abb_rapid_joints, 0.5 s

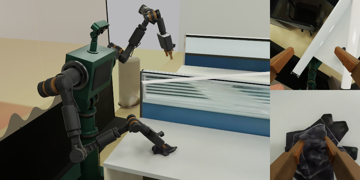R joints -58 73 65 -107 37 74 -14, 549 -132 31, 48 50 -72, 73 -68 1, 29. L joints -73 75 26 -90 -131 91 -95, 470 260 448, 23 17 -96, 57 -82 -1, 72. Base. Camera 952 -1669 939, -33 88 -34, 94 35 0
T_ROB_R: MoveAbsJ [-58.2,73.0,65.0,-106.8,36.6,74.1,-14.4], vmax, fine, tool0;
T_ROB_R: g_MoveTo 29.1;
T_ROB_L: MoveAbsJ [-72.9,75.4,26.0,-90.4,-131.5,91.1,-95.3], vmax, fine, tool0;
T_ROB_L: g_MoveTo 72.0;
Set_base [0.0,0.0,0.0];

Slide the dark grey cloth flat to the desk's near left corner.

T_ROB_R: MoveAbsJ [-60.7,84.2,56.0,-108.8,21.1,75.6,-6.7], vmax, fine, tool0;
T_ROB_R: g_MoveTo 29.0;
T_ROB_L: g_MoveTo 71.3;
